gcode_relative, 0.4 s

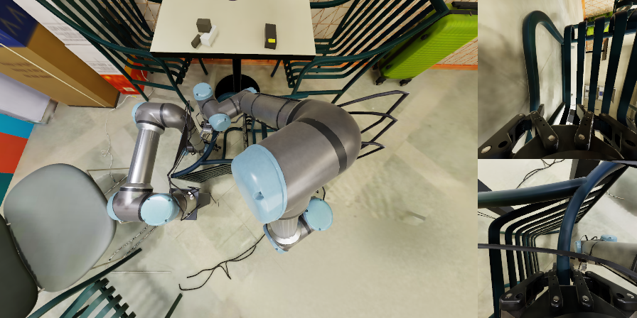R 416 150 498, -11 1 -99, 10 100 0, 30. L 428 184 122, -20 -89 -42, -3 -42 91, 75. Camera 76 -3 1250, 23 1 -97, 2 -100 -1

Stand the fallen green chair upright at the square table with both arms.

T1 G91 G1 X-0.3 Y-3.1 Z4.2 A0.0 B0.0 C0.0 S0.1
T2 G91 G1 X0.0 Y0.0 Z0.0 A0.0 B0.0 C0.0 S74.7
